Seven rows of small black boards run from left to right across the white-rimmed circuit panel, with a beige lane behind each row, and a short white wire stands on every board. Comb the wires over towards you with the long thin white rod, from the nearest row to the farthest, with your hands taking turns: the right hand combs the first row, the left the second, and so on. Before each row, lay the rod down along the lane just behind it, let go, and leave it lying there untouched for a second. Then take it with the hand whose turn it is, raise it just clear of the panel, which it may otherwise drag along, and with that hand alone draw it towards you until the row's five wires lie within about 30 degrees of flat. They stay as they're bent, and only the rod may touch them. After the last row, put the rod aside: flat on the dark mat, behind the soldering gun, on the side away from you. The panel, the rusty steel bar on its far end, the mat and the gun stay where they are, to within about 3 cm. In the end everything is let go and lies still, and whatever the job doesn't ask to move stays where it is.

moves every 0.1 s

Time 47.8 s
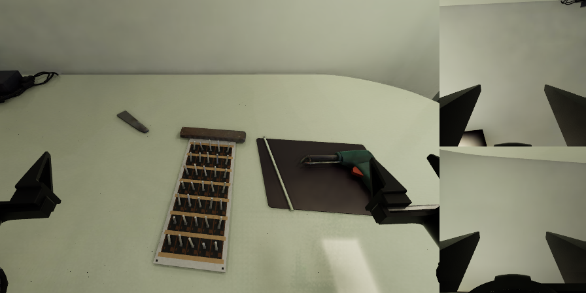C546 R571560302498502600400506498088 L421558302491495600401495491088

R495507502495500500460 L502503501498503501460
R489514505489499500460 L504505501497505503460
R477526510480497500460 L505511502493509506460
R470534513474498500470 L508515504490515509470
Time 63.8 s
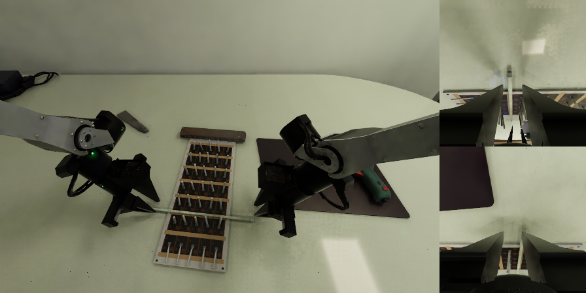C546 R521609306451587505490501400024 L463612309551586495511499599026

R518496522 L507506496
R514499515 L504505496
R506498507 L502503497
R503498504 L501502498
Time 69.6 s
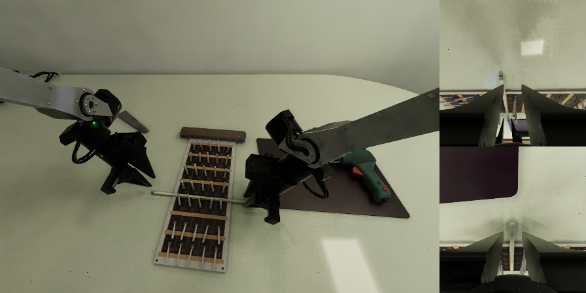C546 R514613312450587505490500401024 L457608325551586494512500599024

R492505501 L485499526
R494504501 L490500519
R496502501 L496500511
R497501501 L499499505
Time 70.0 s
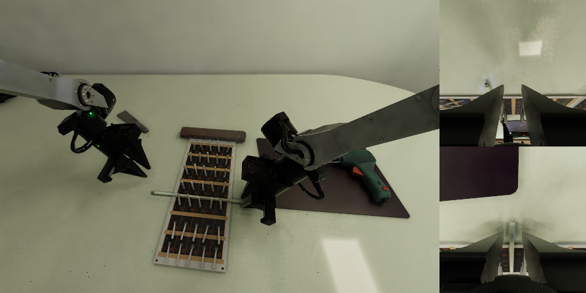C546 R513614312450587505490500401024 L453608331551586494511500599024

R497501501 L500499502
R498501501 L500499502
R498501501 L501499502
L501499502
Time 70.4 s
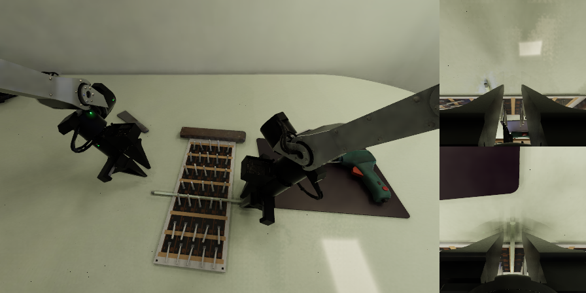C546 R513614312450587505490500401024 L453608331551586495511500599024

hold
hold
hold
hold
R500500500500500500476
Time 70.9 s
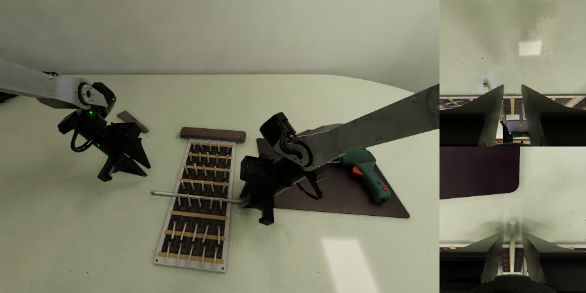C546 R512614312450587506490501401018 L453608332551586495511500599024

R500500500500500500476
R500500500500500500487
R500500500500500500495
R500499500500500500495
R500500500500500500495
R500496499
R500493497
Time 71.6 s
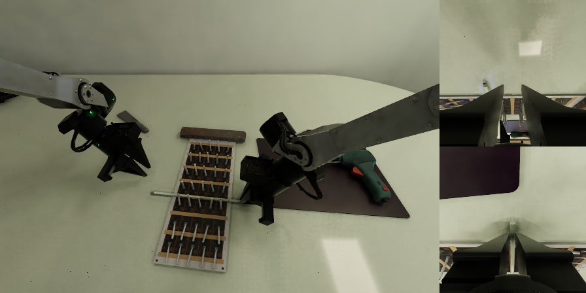C546 R512614312450587506490501401006 L453608332551586495511500599024

R499494491
R499496484
R499500477
R500502474
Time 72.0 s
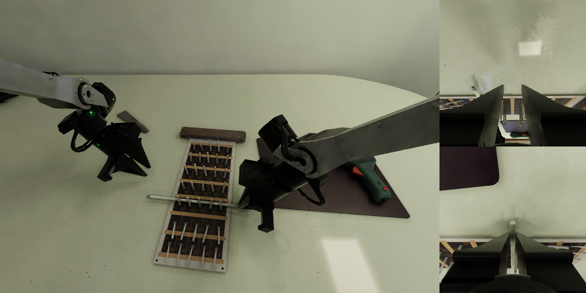C546 R511612307450586506489501401006 L453608332551586495511500599024

R500501476
R500501478
R501490491
R502479503
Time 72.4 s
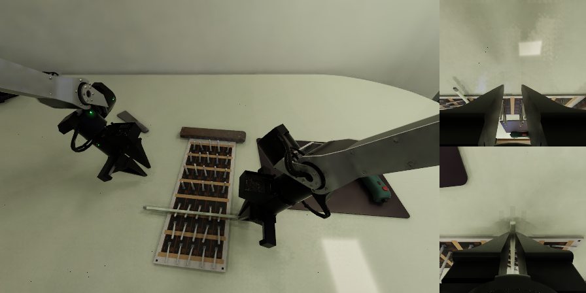C546 R511611301451587505490500401006 L453608332551586495511500599024

R503472522
R503470539
R504479548
R504489549
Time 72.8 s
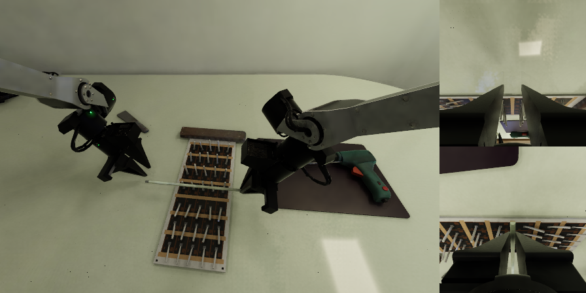C546 R512602315450587506490501401006 L453608332551586495511500599024

R504502539
R503508530
R502518515
R502525506
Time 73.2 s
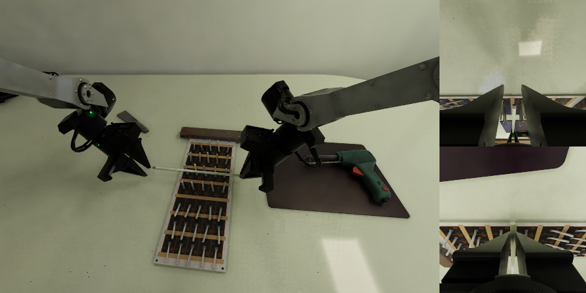C546 R513605325450587507489501401006 L453608332551586495511500599024

R501525500
R502523496
R502517495
R502513496
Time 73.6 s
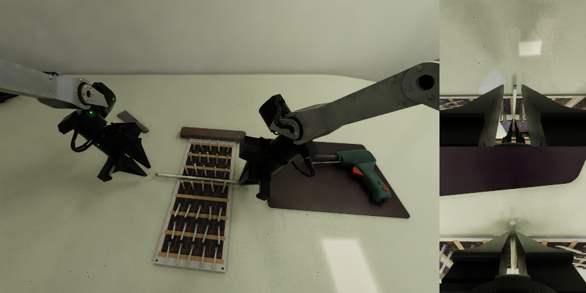C546 R513613325450587507489501401006 L453608332551586495511500599024

R502507497
R502503498
R501501498
hold
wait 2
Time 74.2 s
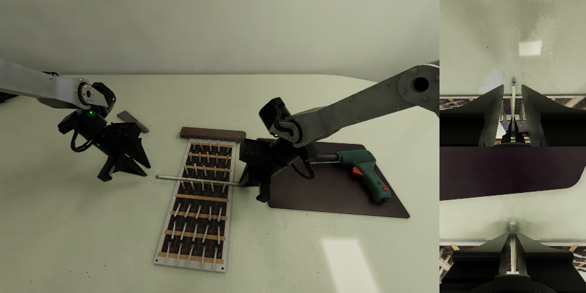C546 R513614325451587506489501401006 L453608332551586495511500599024

hold
hold
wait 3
R500500500500499501520 L505501499
R500500500500499500520 L511503498
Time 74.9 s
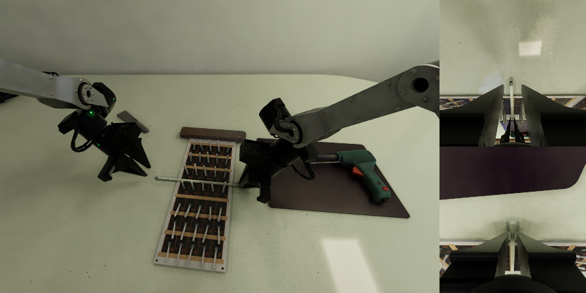C546 R513614324450586506490501400016 L454608332551586495511500599024

R506494501500500500515 L521506497
R511488500 L528508495
R521485507 L526509494
R526484514 L521510494499500500500
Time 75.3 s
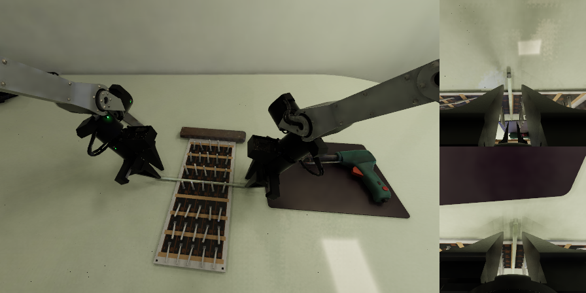C546 R518611325450586505491501400024 L462610331551586496510499599024

R528490521 L515509496
R525494525 L511508496
R518499520 L508506497
R512500514 L506505497
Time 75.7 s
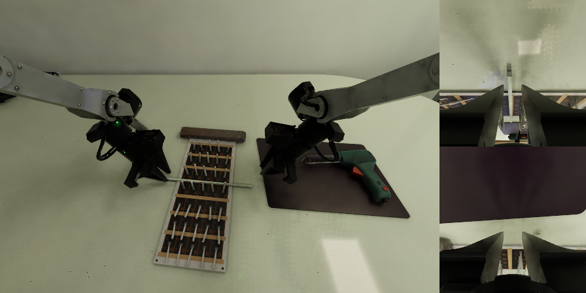C546 R527609333450586506490501401024 L466613331551586495510500600024

R505500507 L503503498
R502499503 L502502497
L501502498
L501501498
L501501498
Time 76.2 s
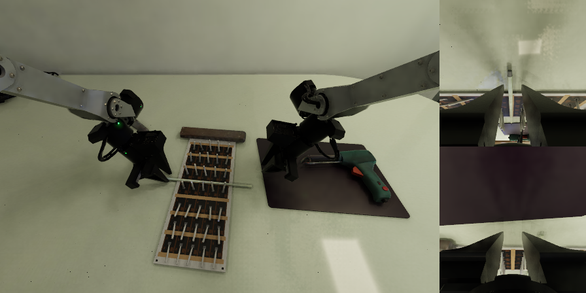C546 R528609334450586506490501400024 L466613331551586495510500600024

L501501498
hold
hold
hold
hold
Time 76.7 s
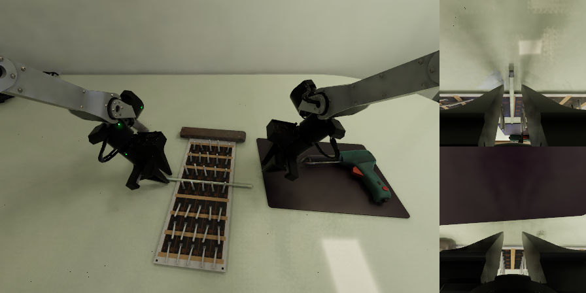C546 R528609334450586506490501400024 L466613330551586495510500599024

L500500500500500500476
L500500500500500500476
L500500500500500500488
L500500500500500500495
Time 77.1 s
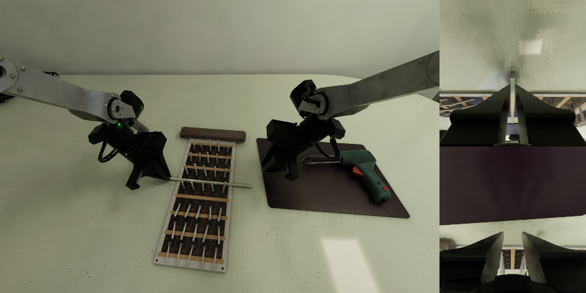C546 R528609334450586506490501400024 L466613330551586495510500599005

L500500500500500500495
L500500500500500500495
L500497499
L500494498
L499494491
L498495485
L497498478
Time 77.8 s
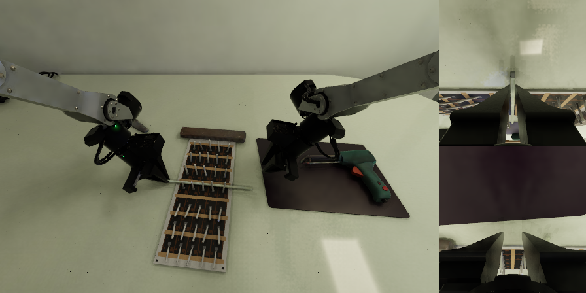C546 R528609334450586506490501400024 L466612326551586495510500600005

L497500475
L498500476
L498499478
L499488492
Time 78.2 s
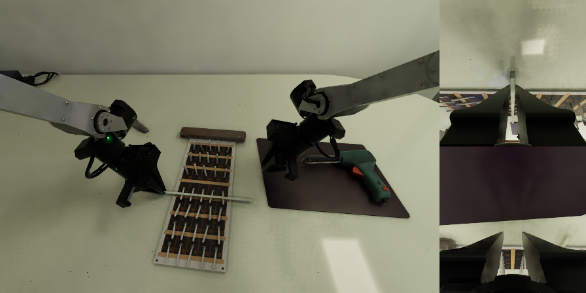C546 R528609334450586506490501400024 L465612318551586494510501599005

L501477505
L503471525
L505469541
L505478551
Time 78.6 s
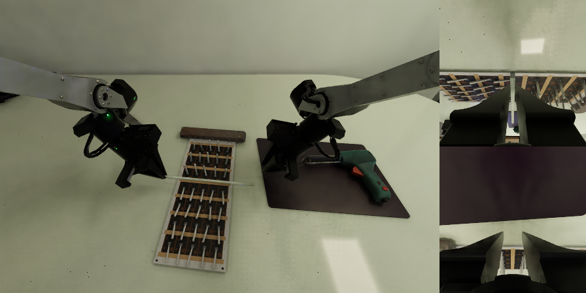C546 R528609334450586506490501400024 L467602327551586494510501599005

L505489553
L503503543
L501511534
L499519519
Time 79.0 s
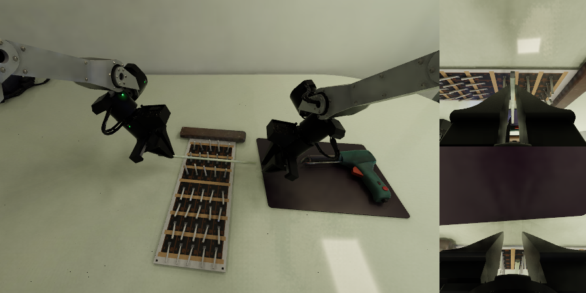C546 R528609334450586506490501400024 L469603340551586494510501599005

L498525509
L497525502
L496523499
L496517498
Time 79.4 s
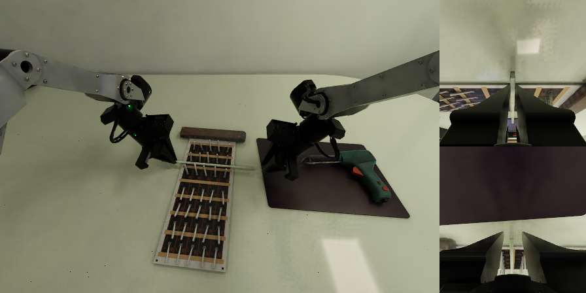C546 R528609334450586506490501400024 L469611342551586495510500599005

L496512498
L496506500
L497503501
L497501501
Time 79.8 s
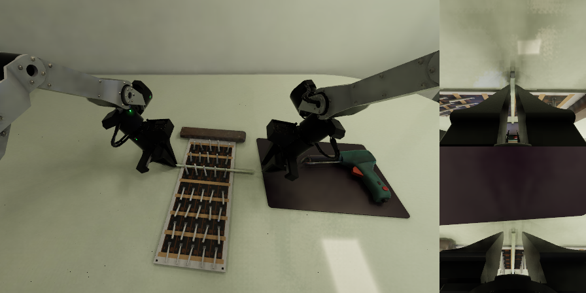C546 R528609334450586506490501400024 L469613341551586494510501599005

L497501501
L497500501
L497500501
L497500501
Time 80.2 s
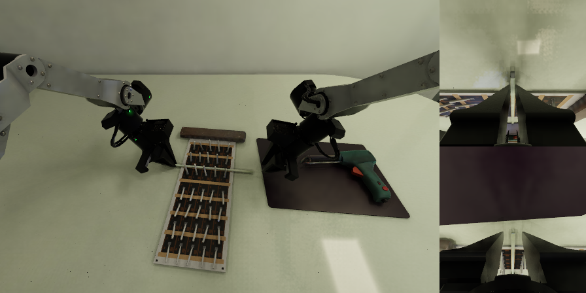C546 R528609334450586506490501400024 L469614341551586495510500599005

hold
hold
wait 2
R494502501 L500500500500501500520
R488503501 L500500500500501500520
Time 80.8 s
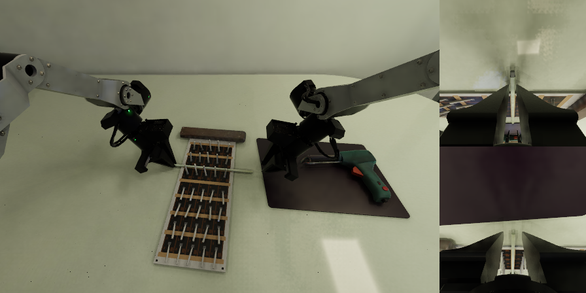C546 R527609334450586505490500400024 L468614341551586495511500599015

R479506502 L495494501500500500515
R472508504 L490488502
R474509505 L482484512500500498500
R479508504 L477482523501500496500
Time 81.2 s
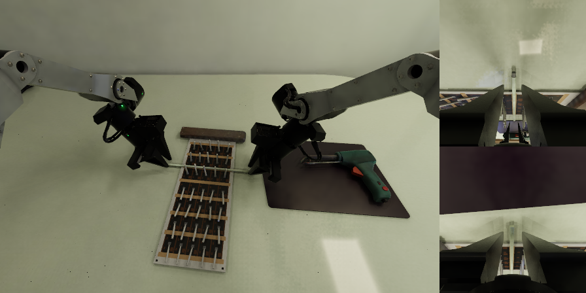C546 R519612335450586505491500400024 L464610343552585493512501599024

R486506503 L476488531501499494500
R489505503 L478497532500499494500
R492504502 L485501526499499495500
R493504502 L490501519500499496500
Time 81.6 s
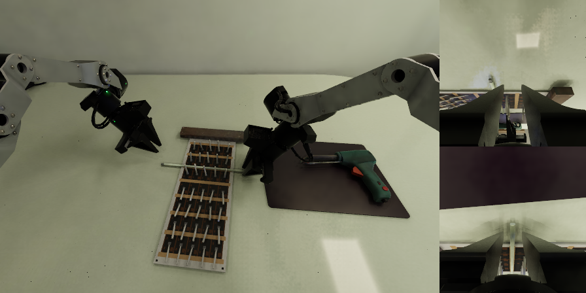C546 R515614336450586505491500400024 L456608353558582493511501599024

R495502502 L496500510
R497501502 L499500504
R498500501
R498500501 L502499501
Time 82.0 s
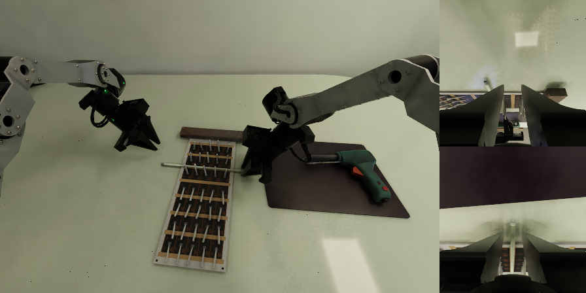C546 R515614336450586505491500400024 L455608354558581494510500599024

R498500501 L502499501
hold
hold
hold
hold
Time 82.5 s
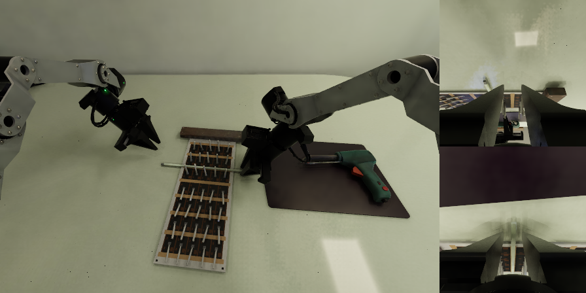C546 R514614336450586505490501400024 L455608355559581494510500599024

R500500500500500500475
R500500500500499500476
R500500500499500500488
R500500500499500500495
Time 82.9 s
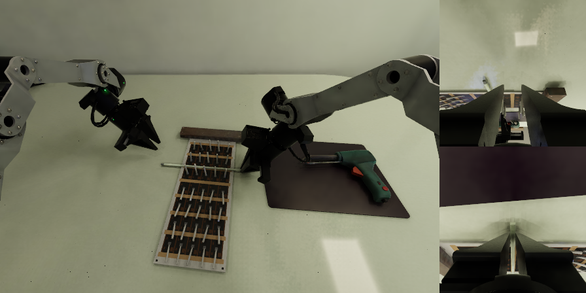C546 R514614336450586505490501400006 L455608355559581494510500599024

R500500499500500500495
R500500499500500500495
R500496498
R500493497
R499494490
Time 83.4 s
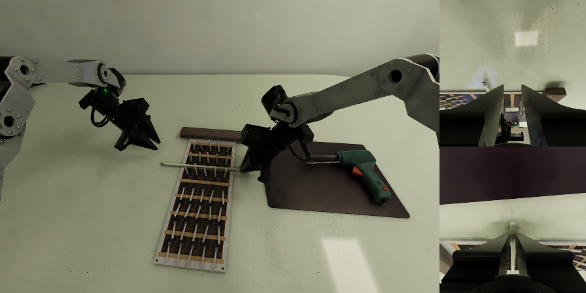C546 R514613336450586505491501400006 L455608355559581494510500599024

R498496483
R498500476
R498501474
R498500476
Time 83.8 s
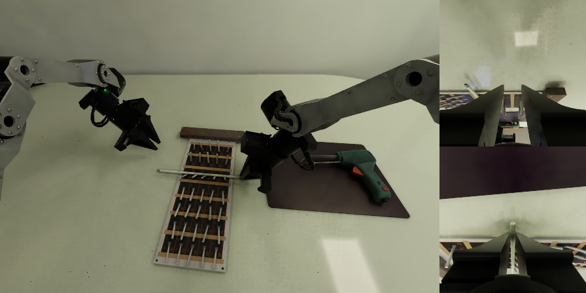C546 R513612328450586505490501400006 L455608355559581494510500599024

R499500478
R500490493
R501479504
R503472524
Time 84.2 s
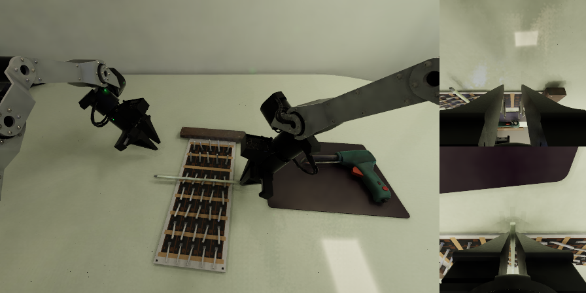C546 R513609325450587503491499400006 L455608355559581494510500599024

R504469540
R505477551
R504488551
R503501542
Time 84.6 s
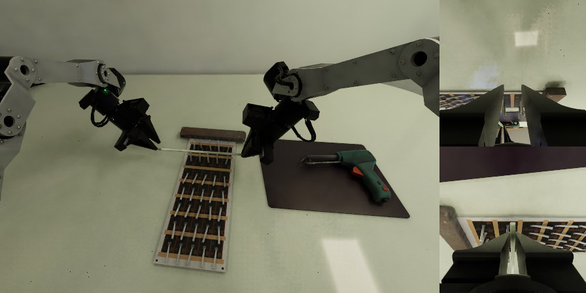C546 R515602341450587505490500400006 L455608355559581494510500599024

R503508533
R502518517
R502524507
R501524501
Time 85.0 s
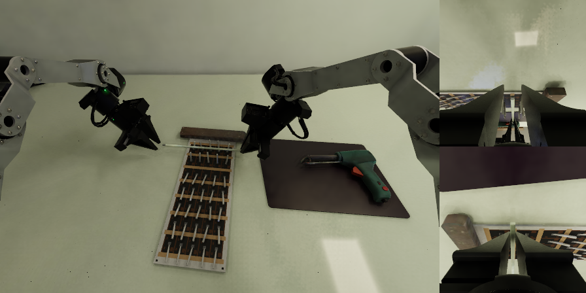C546 R515608348450586506490501400006 L455608355559581494510500599024

R502523498
R502517498
R501512498
R501506499
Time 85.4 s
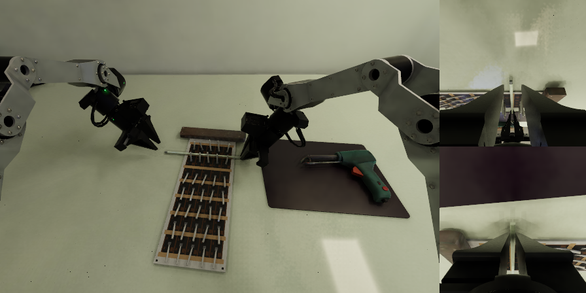C546 R515614347450587505490500400006 L455608355559581494510500599024

R501502500
hold
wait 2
R500501501500500500520 L504502499
R500501501500500500520 L508504498
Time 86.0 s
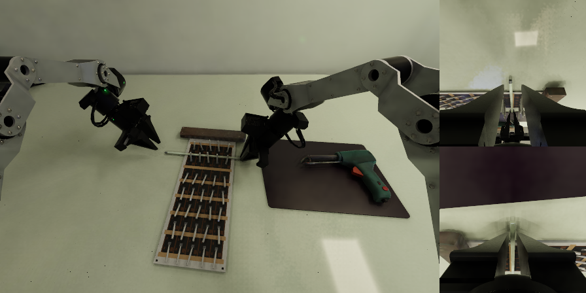C546 R515614347450587505490500400016 L455608355559581494510499599024

R505495500500500500515 L515507496
R510488500 L521509493
R521484508500501498500 L520509493499500499500
R528483515500501496500 L517507495
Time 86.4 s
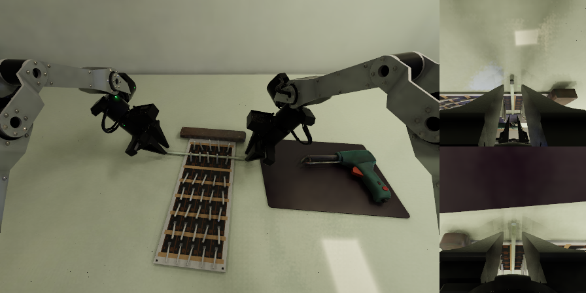C546 R520611348451587504491500400024 L462612353559580494510500599024

R529489523500501494500 L511506497
R526494526500501494500 L509505498500499500500
R519499520499500495500 L507504498
R514499515499500495500 L505503498
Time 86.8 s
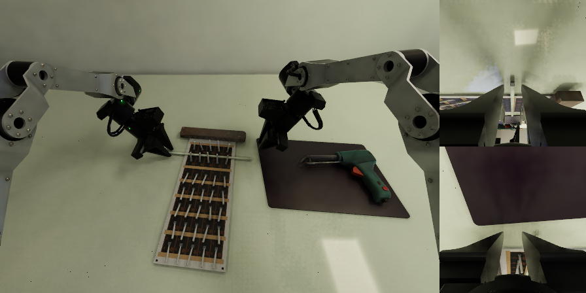C546 R529609356458590504490500400024 L464613353559580495509500600024

R506498508500500497500 L504501498
R502498503 L502501499
L502500499
L502500499
L502500499
